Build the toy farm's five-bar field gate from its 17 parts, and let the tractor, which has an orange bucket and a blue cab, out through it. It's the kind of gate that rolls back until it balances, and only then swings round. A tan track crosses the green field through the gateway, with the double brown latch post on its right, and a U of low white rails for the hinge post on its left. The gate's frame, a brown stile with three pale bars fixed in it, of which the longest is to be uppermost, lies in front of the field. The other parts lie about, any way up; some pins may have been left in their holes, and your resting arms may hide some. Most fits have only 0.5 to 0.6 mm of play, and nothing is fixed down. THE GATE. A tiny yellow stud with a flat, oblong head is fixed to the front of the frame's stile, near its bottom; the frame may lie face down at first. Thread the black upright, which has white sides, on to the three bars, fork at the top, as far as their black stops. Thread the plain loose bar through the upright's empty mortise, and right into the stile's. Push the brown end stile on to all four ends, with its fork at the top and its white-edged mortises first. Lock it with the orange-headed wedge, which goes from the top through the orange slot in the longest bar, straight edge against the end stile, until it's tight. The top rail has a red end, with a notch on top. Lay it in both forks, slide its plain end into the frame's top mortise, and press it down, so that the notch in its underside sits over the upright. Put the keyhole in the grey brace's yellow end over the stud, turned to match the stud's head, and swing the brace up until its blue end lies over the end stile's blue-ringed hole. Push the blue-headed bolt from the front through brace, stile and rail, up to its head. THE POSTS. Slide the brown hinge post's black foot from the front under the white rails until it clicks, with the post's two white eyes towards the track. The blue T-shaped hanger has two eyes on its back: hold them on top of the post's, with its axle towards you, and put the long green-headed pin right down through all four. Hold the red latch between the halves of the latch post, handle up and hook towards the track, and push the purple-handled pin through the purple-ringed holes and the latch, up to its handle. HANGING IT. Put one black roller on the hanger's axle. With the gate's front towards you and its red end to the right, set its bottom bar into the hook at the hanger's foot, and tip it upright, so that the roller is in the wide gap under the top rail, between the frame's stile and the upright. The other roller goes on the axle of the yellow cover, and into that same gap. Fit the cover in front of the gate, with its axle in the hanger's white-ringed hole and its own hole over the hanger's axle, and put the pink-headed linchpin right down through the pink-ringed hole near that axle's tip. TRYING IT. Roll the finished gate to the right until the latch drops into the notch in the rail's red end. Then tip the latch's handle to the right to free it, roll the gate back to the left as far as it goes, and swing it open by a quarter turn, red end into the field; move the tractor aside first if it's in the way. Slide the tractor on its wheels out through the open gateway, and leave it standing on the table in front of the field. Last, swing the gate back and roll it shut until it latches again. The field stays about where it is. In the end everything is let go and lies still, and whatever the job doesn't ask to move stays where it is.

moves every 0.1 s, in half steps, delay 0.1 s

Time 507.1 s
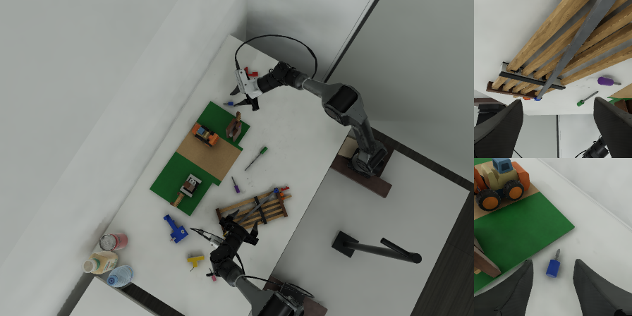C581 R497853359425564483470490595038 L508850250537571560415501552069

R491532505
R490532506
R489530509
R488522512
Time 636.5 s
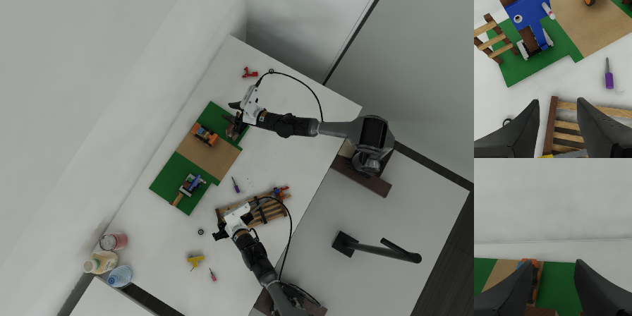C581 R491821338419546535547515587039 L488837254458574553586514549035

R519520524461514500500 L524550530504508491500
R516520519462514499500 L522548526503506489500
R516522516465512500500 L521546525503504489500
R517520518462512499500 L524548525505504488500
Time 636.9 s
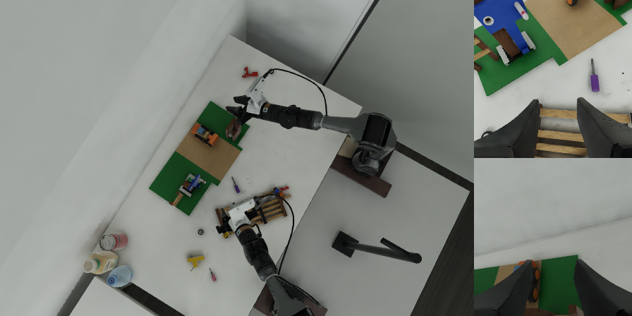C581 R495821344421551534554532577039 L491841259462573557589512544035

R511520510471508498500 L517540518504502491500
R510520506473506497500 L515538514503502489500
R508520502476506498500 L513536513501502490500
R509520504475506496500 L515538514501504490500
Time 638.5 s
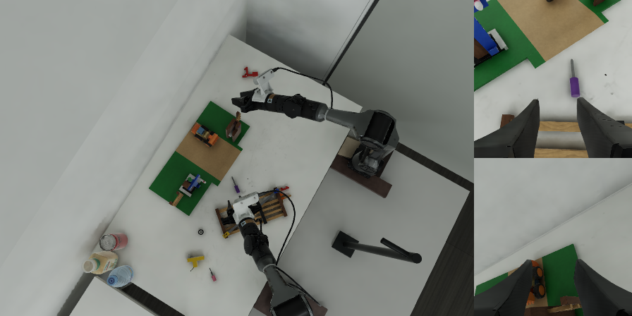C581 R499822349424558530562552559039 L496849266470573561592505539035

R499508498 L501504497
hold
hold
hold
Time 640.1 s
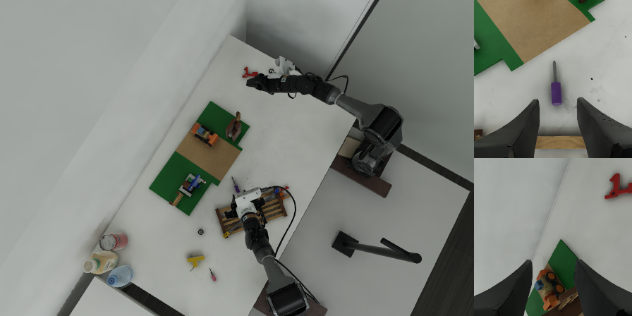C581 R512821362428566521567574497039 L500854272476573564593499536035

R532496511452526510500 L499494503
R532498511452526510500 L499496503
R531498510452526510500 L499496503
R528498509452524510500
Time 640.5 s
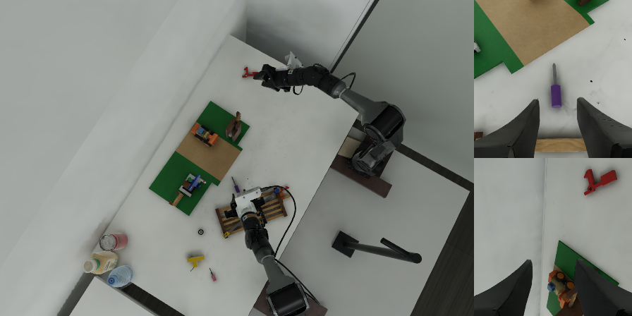C581 R518821366429569518562572469039 L500854272476572565593499536035

R527500507451524508500
R527502507450524509500
R525508506448526507500
R524510505448526507500
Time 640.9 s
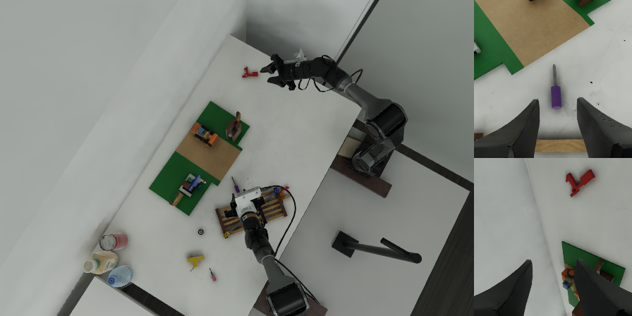C581 R523820370429570514553564444039 L500854272476572565593499536035

R520512507447524508500
R519514505447524508500
R516518507447524508500
R513520506447524508500
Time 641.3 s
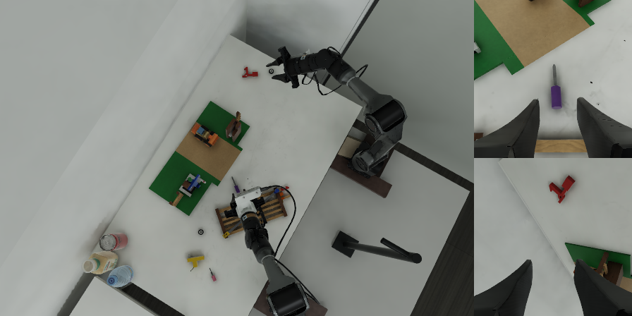C581 R528821375430571509540550423039 L500854272476572565593499536035

R510524508444524507500
R506526510444524507500
R499536514444524507500
R493546516444524507500
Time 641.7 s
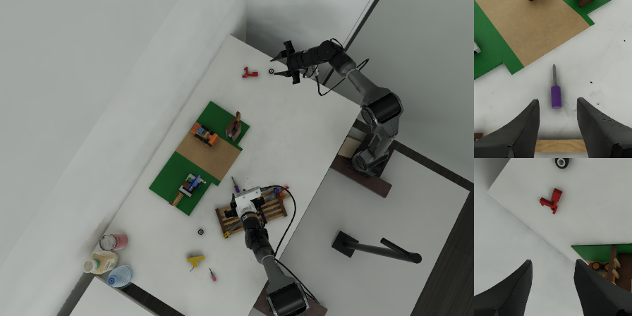C581 R530824380430571505527533410039 L500854272476572565593499536035

R479558515450520506500
R469564514456516505500
R463564512462512506500
R460558503471508506500
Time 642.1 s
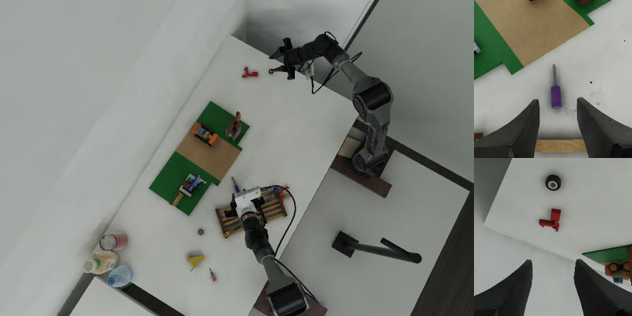C581 R529836388431572500512511401039 L500854272476572565593499536035

R459548494478504506500
R462536487482502506500
R463524485485500506500
R470512481485498506500
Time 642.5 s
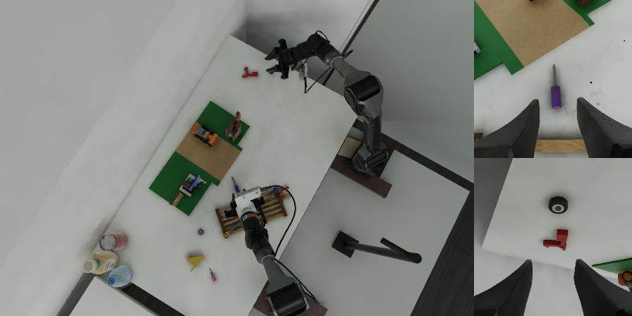C581 R526847392432573498507504400039 L500854272476572565593499536035

R470506476488496507500
R470502473491496508500
R470500473491496508500
R470498473491496508500
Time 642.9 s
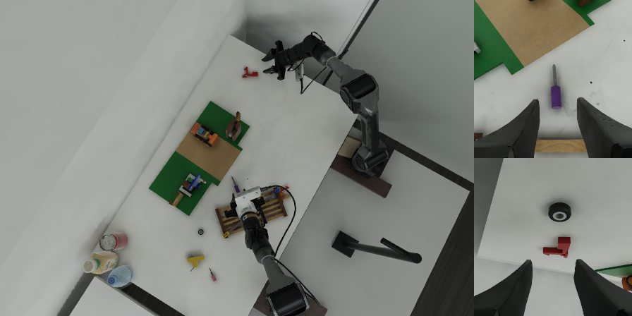C581 R523851393432573497506502400039 L500854272476572565593499536035

R470496473491494508500
R472496472492494507500
R475494473492494507500
R478490474492496507500
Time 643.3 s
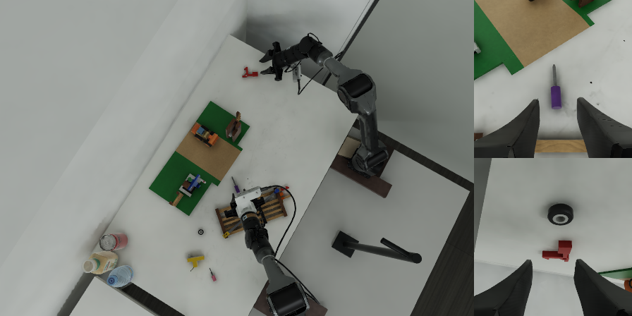C581 R521853392432573497507502400039 L500853272476572565593499536035

R482486473491496508500
R485484474491496508500
R485482474491496508500
R485484474491496508500
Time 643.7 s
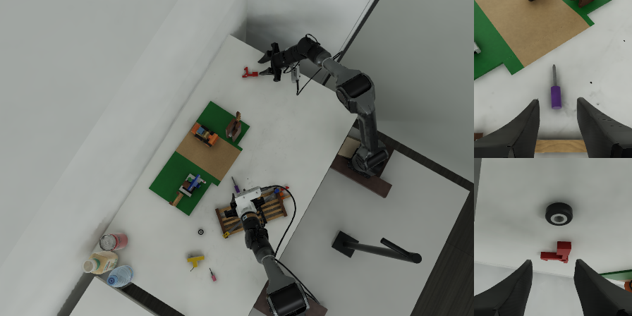C581 R520853392432573497507502400039 L500853272476572565593499536035

R488486475492494507500
R492488479494494506500
R496492486497496502500
R498494489
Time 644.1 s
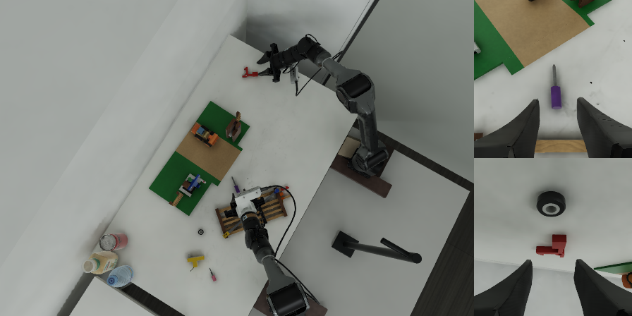C581 R519852390430571494507499400039 L500853272476572565593499536035

R501498495
R502500496
hold
hold
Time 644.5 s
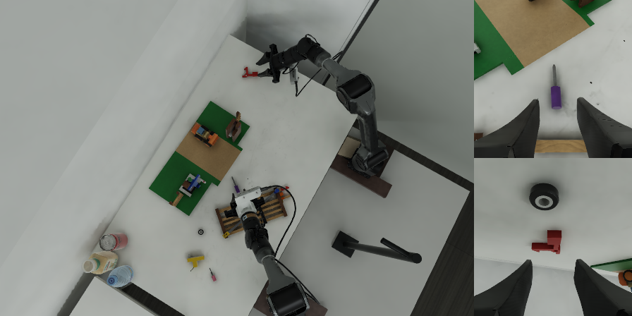C581 R518851389430571493509499400039 L500853272476572565593499536035

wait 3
R497514499
R493526500
R494524501
R491528505
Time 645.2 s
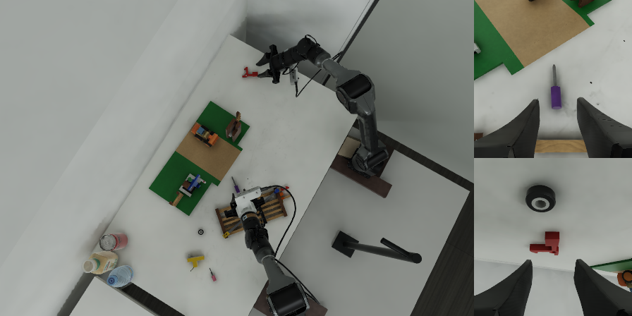C581 R518852389430571492509498400039 L500853272476572565593499536035

R490530506
R489530509
R492526510
R490522511
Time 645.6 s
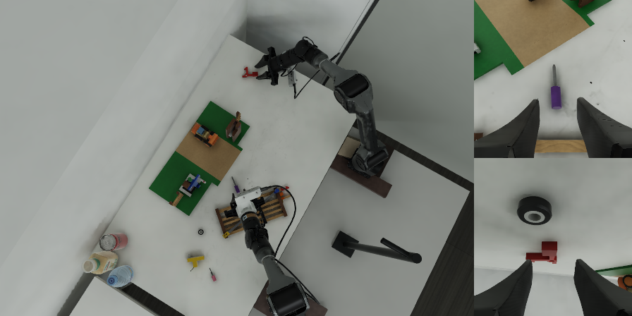C581 R517855388430571492509497400039 L500853272476572565593499536035

R489520509
R487520510
R488516512
R491512512
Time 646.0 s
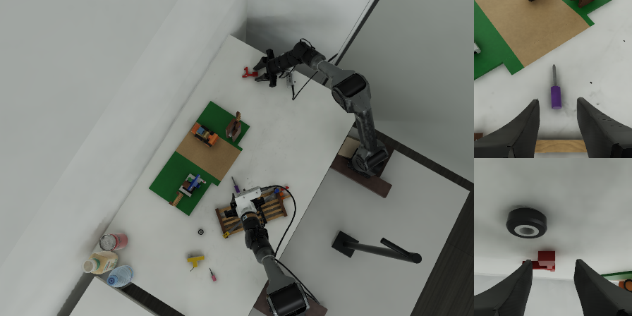C581 R516859387430571491509497400039 L500853272476572565593499536035

R494506513
R494504513
R495502512
R495502512504502500461
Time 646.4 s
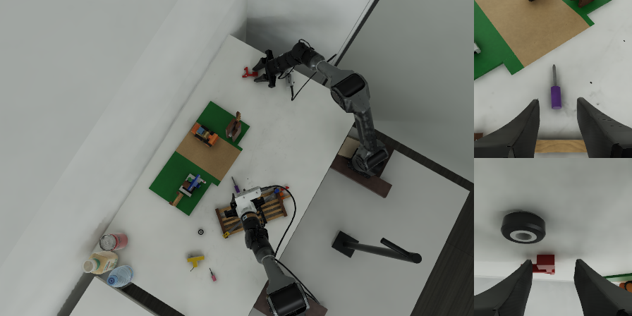C581 R515859387430571491509497400039 L500853272476572565593499536035

R496502509503502501461
R497502506503502501476
R499502503502500499486
R501502502502500499486
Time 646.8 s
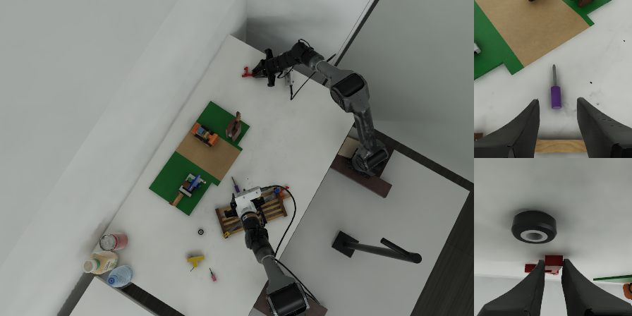C581 R514860389430571493508498400015 L500853272476572565593499536035

R501502502500500500486
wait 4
L498506504
L497510506499500503500
L494520513
L491528517499498503500
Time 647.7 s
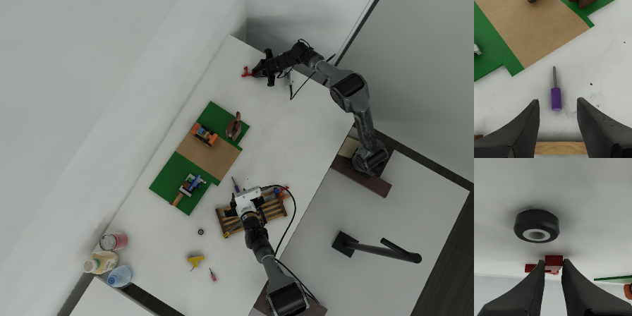C581 R514860389430571493509499400015 L500854273475572565593500536035

L494524513
L493522511
L494520510
L495522512500498500500
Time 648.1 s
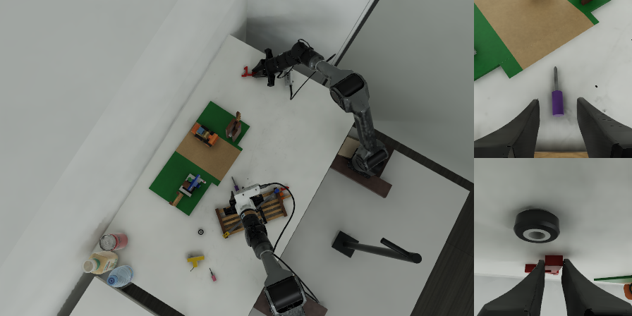C581 R514860389430571493509499400015 L499857275474572565593501536035

L496518509
L496516509
L496516509
L495518512
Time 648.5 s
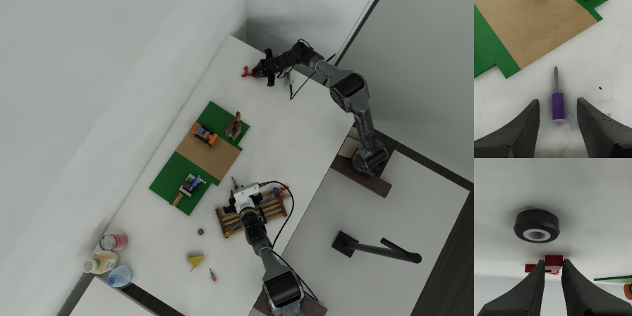C581 R514860389430571493509499400015 L498860276474572564593501537035

L496514509
L499508505
L499504503
L499504503
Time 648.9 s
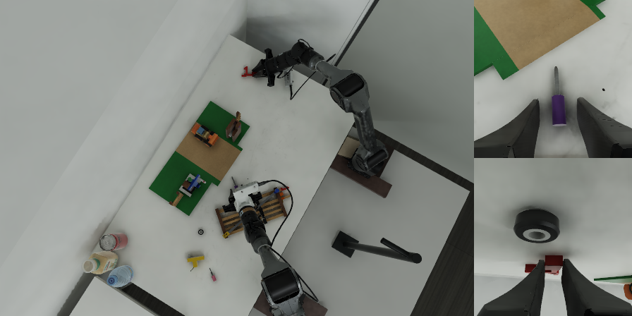C581 R514860389430571493509499400015 L498861277474572564593501537035

L499504503
L499504503500500500464
L499502503500500500464
L500500500500500500479
L500500500500500500488
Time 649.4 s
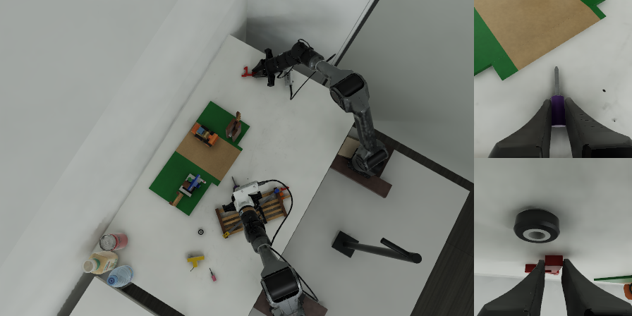C581 R514860389430571493509499400015 L498862277474572564593501537012

L500500500500500500488
L500500500500500500488
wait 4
R502478496 L503486501501498497490
R503458494497498499490 L504472502
R493434481505490497490 L508462521512490488490
R484412470514480496490 L510456536522486482490
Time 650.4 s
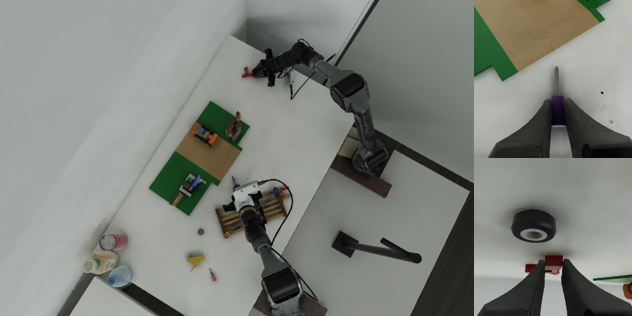C581 R515859388431572492509498400015 L498860278474572565592499539012

R481420476516482500490 L508468530519488484490
R478436474516482500490 L511468538525488483490
R478452471516480500490 L516468546529486478490
R478454471518478499490 L519464556535482473490
